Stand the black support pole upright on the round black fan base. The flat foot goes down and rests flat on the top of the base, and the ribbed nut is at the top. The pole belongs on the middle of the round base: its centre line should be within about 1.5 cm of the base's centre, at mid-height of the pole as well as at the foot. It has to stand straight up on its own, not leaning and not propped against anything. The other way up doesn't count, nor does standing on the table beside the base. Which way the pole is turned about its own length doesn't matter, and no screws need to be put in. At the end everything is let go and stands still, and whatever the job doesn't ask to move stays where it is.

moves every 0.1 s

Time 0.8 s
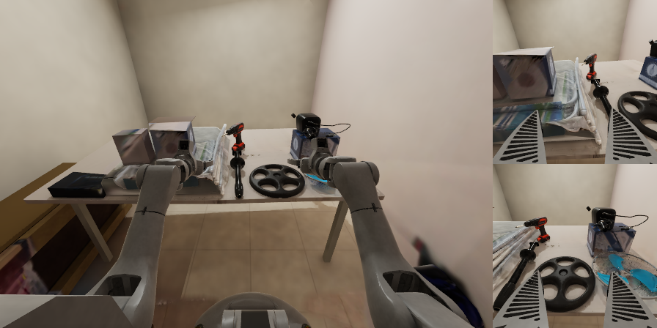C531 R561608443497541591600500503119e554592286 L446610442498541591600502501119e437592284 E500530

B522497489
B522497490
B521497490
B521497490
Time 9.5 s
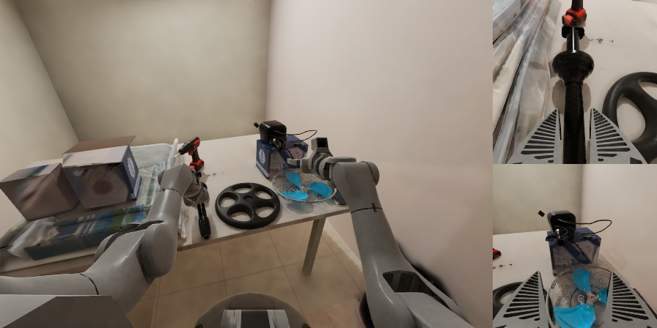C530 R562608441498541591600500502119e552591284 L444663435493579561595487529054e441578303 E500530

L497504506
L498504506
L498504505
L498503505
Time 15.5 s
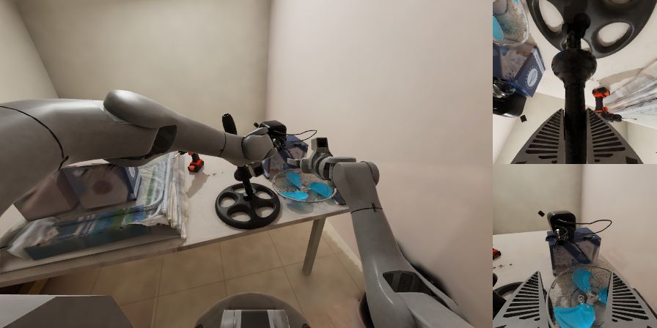C530 R562608441498541591600500502119e552591284 L491606448478554582410522462038e457519327 E500530

L518489502499511513490
L515489502500509510490
L512490502500507508490
L509491502500505506490e510491497
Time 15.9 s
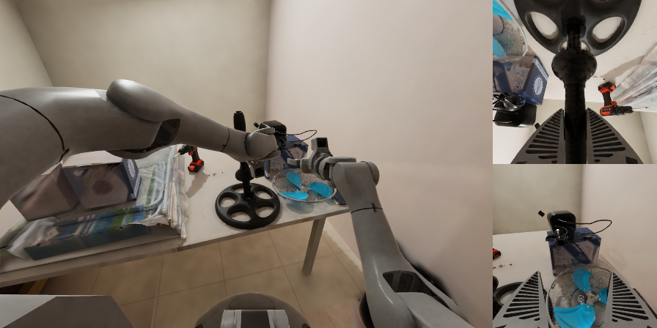C530 R562608441498541591600500502119e552591284 L496605447481553582404509472038e460516327 E500530

L509493502500505505490
L509491503501504505490
L509491503501504505490
L508492503501504505490
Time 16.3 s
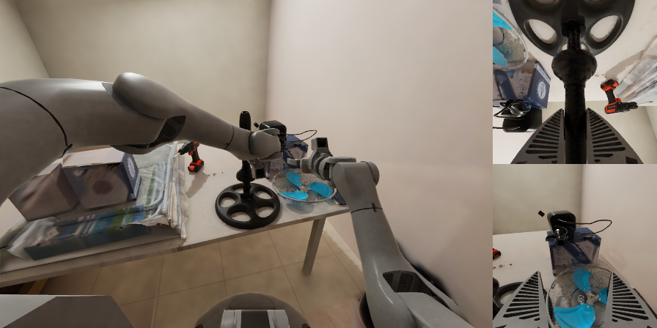C530 R562608441498541591600500502119e552591284 L499605447482553583403502478038e463514326 E500530

L505492504501503503490
L503492504
L502492504
L501493504
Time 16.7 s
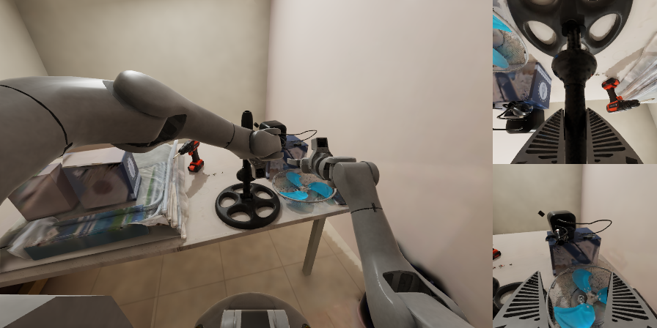C530 R562608441498541591600500502119e552591284 L500605447482553583402500479038e463514326 E500530

L501493504
L501493504
L501495503
L501497501
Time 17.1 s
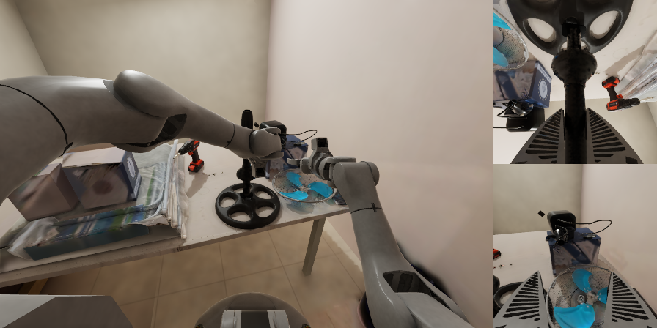C530 R562608441498541591600500502119e552591284 L500604447482552583402500479038e463513326 E500530

L501498501
L501498501
hold
hold
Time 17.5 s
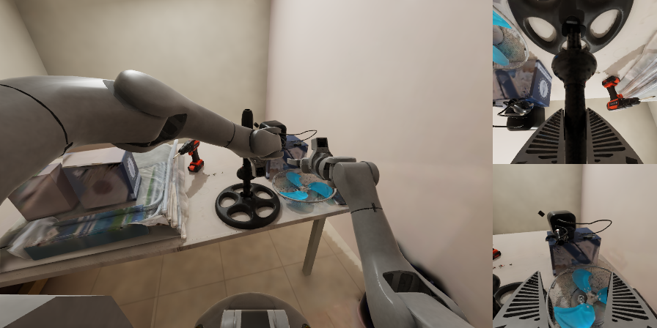C530 R562608441498541591600500502119e552591284 L500603448483552584402500479038e464513326 E500530

hold
L500502499
L500505499
L500507498
L500509498499500499490
L500508498
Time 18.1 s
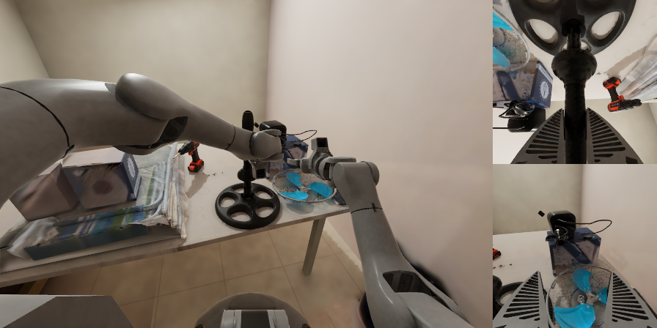C530 R562608441498541591600500502119e552591284 L501605447483552584402501480038e464515326 E500530

L499506498
L499506499
L499507499
L499508499
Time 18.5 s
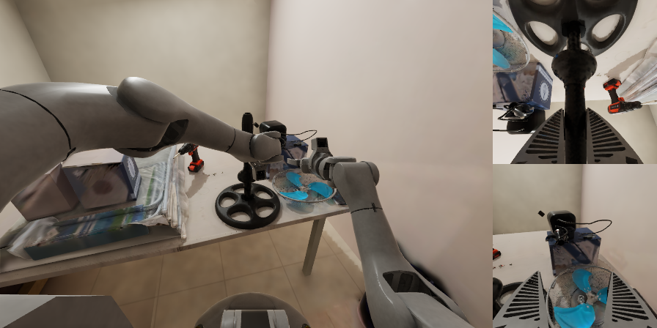C530 R562608441498541591600500502119e552591284 L501607447483553583402501480038e464516326 E500530

L499509499
L499507499
L499505499
L499504499
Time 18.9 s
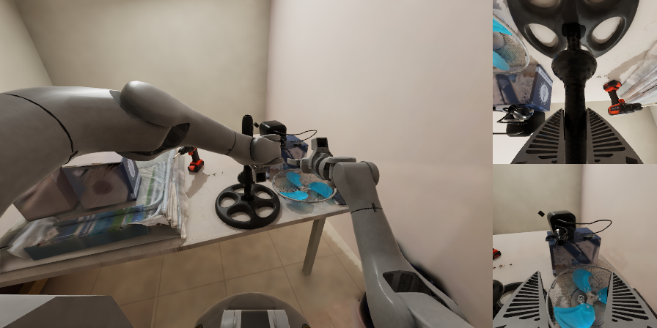C530 R562608441498541591600500502119e552591284 L501609447483553583402501480038e464517326 E500530

L499504499
L499505499
L499504500
L499504500
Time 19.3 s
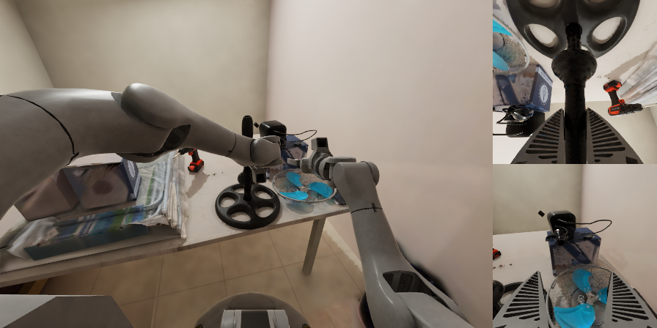C530 R562608441498541591600500502119e552591284 L501610447483553583402501480038e465518326 E500530

L499505499
L499506498
L500500500
hold
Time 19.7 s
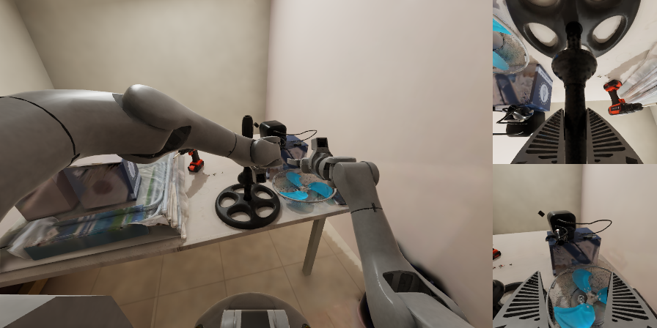C530 R562608441498541591600500502119e552591284 L501610447483552584402501480038e465518326 E500530

hold
hold
L499502499
hold
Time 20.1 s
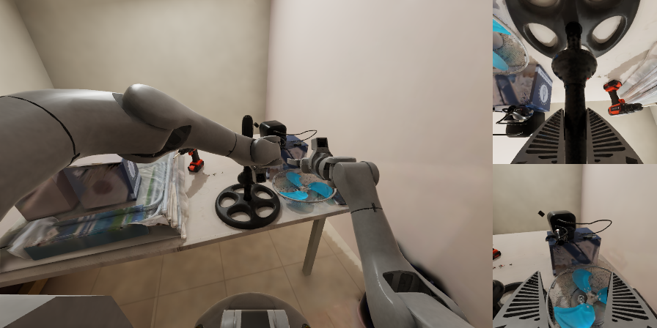C530 R562608441498541591600500502119e552591284 L501610447483553583402501480038e465518326 E500530

L500501499501500500540
L500501499501500500540
L500501499500500500540
L500503498499500500513
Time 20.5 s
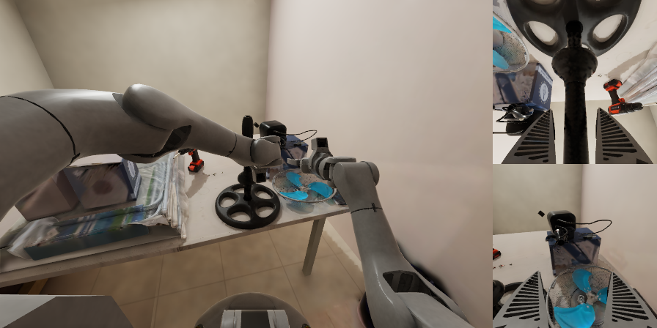C530 R562608441498541591600500502119e552591284 L501609448483552584402502480077e465518326 E500530

L500502499
hold
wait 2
L503490482
L507478464
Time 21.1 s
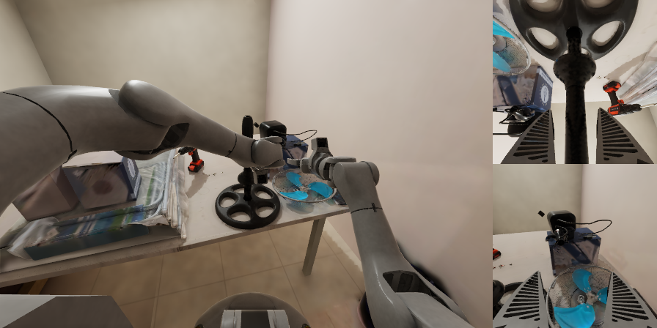C530 R562608441498541591600500502119e552591284 L502609442483553583402501479079e463515326 E500530

L509467456
L510463455
L506475474
L502487493e502487497
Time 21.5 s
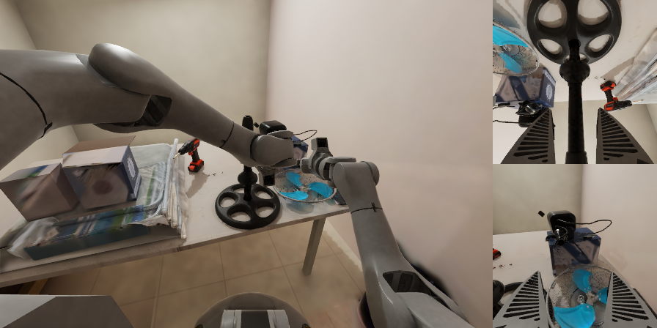C530 R562608441498541591600500502119e552591284 L504599428483553583402501479079e459505326 E500530

L499495502e505494498
L502496501
L502498500
hold
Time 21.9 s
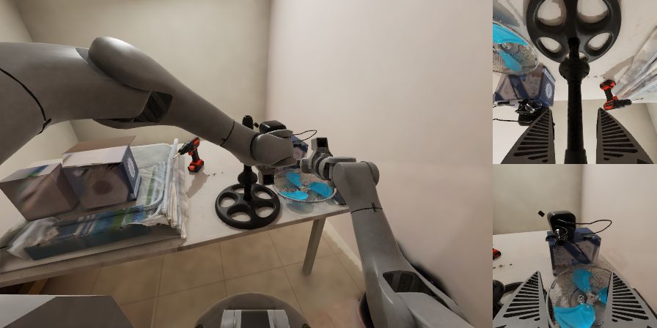C530 R562608441498541591600500502119e552591284 L505598429483553583402501479079e459504325 E500530

hold
hold
hold
hold
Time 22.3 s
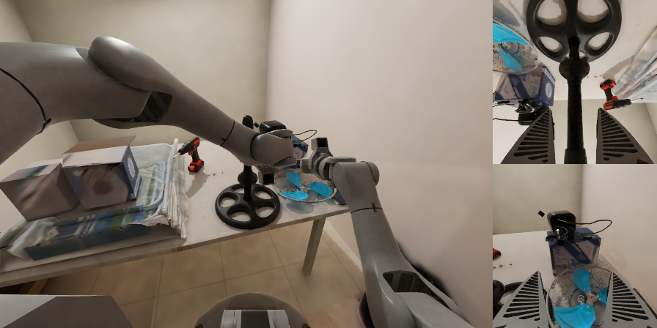C530 R562608441498541591600500502119e552591284 L504598429483552583402502479079e459504325 E500530

hold
hold
hold
hold
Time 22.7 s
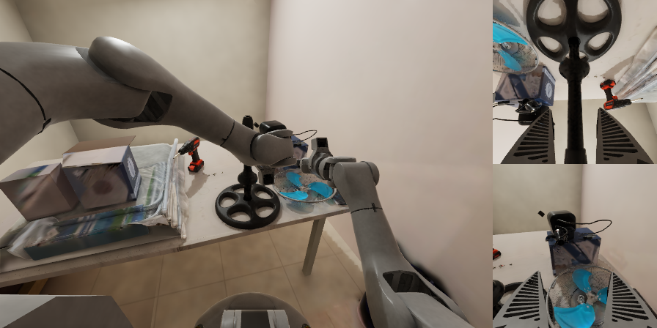C530 R562608441498541591600500502119e552591284 L505598429483552583402502479079e460504325 E500530

hold
hold
hold
hold
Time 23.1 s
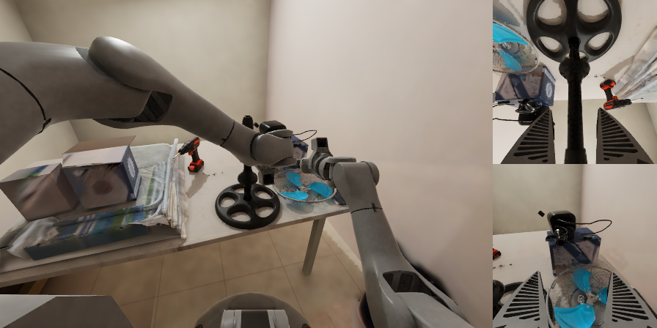C530 R562608441498541591600500502119e552591284 L505598429483552584402502479079e460504325 E500530

done
